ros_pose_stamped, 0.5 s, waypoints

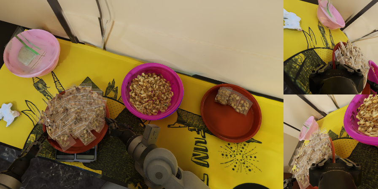R 427 146 59, 52 67 -54, 15 -69 -71, 8. L 358 366 63, 85 -14 -51, 29 -68 67, 9. Camera 296 7 757, 33 2 -95, 8 -100 1
right_pose: {position: {x: 0.4268, y: 0.1460, z: 0.0587}, orientation: {x: -0.876, y: 0.040, z: -0.279, w: 0.393}}
right_gripper: {position: 0.0082}
left_pose: {position: {x: 0.3577, y: 0.3656, z: 0.0634}, orientation: {x: 0.813, y: 0.308, z: 0.427, w: 0.251}}
left_gripper: {position: 0.0092}

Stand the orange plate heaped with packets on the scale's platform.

right_pose: {position: {x: 0.4273, y: 0.1463, z: 0.0554}, orientation: {x: -0.876, y: 0.039, z: -0.280, w: 0.392}}
right_gripper: {position: 0.0000}
left_pose: {position: {x: 0.3549, y: 0.3665, z: 0.0554}, orientation: {x: 0.814, y: 0.309, z: 0.423, w: 0.250}}
left_gripper: {position: 0.0000}
